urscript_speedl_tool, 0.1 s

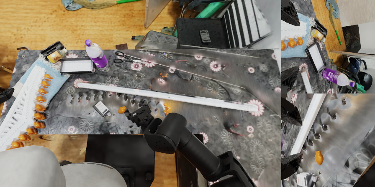R -35 758 138, -29 83 48, -86 -1 -51, 67. L -590 600 213, 37 57 74, 90 -1 -44, 92. Camera 854, 0 96 26, 100 0 0

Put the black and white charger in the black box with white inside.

speedl(in_tool([-0.030, -0.183, -0.128, 0.20, -0.04, 0.45]), a=5) # right
rq_move(67) # right
speedl(in_tool([0.000, 0.000, 0.000, 0.00, 0.00, 0.00]), a=5) # left
rq_move(0) # left
